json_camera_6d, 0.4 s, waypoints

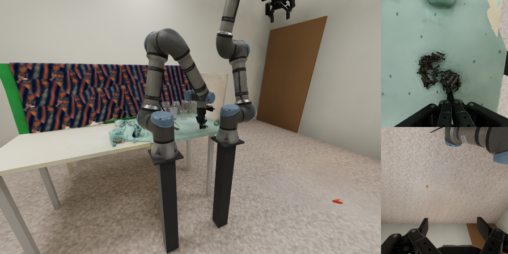R 511 -606 879, 38 73 57, -52 -33 78, 88. L 86 3 1252, 0 94 34, 51 29 -81, 0. Camera 445, 0 -94 -34
{"right": {"position": [0.511, -0.606, 0.879], "rotation": [-0.760, 0.599, -0.253, -0.524, -0.334, 0.783], "gripper": 0.088}, "left": {"position": [0.086, 0.003, 1.252], "rotation": [0.862, -0.173, 0.477, 0.507, 0.293, -0.810], "gripper": 0.000}}

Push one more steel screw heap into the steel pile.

{"right": {"position": [0.511, -0.606, 0.879], "rotation": [-0.760, 0.599, -0.252, -0.523, -0.334, 0.784], "gripper": 0.088}, "left": {"position": [0.055, -0.037, 1.215], "rotation": [0.683, -0.251, 0.686, 0.730, 0.236, -0.641], "gripper": 0.041}}
